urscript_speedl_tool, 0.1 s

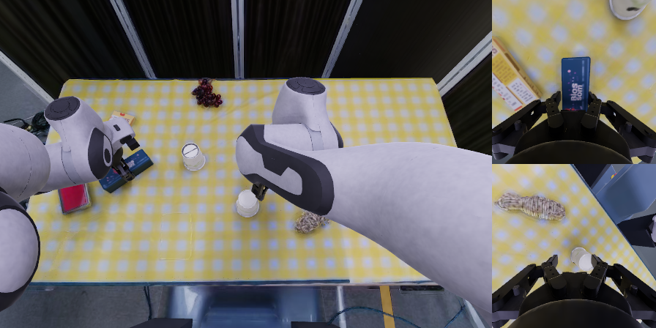R 69 709 232, -12 96 -26, -70 -27 -66, 72. L -368 804 323, 0 100 0, 63 0 -77, 57. Camera 835, 1 92 39, 100 -1 0

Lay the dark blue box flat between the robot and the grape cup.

speedl(in_tool([0.029, -0.118, -0.033, -0.60, 0.04, 1.16]), a=5) # right
rq_move(39) # right
speedl(in_tool([-0.004, 0.002, 0.001, 0.00, 0.00, 0.00]), a=5) # left
rq_move(106) # left
